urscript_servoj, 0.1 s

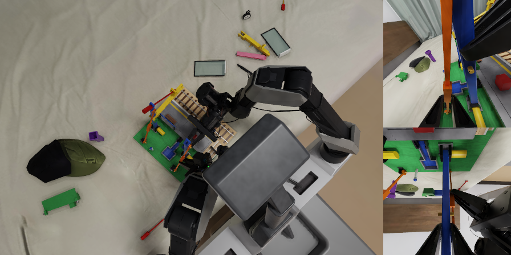R joints 32 122 -58 -36 53 136, 310 27 173, -9 96 -28, -100 -9 0, 12. L joints -62 128 -61 1 70 -47, 284 74 113, 74 32 -60, 9 -92 -38, 10. Camera 207 104 1060, 15 -14 -98, -67 -74 0
servoj([0.5512, 2.1342, -1.0040, -0.6223, 0.9259, 2.3757]) # right
rq_move(223) # right
servoj([-1.0857, 2.2383, -1.0588, 0.0228, 1.2132, -0.8126]) # left
rq_move(229) # left

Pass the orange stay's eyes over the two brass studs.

rq_move(255) # right
servoj([-1.0775, 2.2328, -1.0386, -0.0109, 1.2095, -0.7900]) # left
rq_move(255) # left
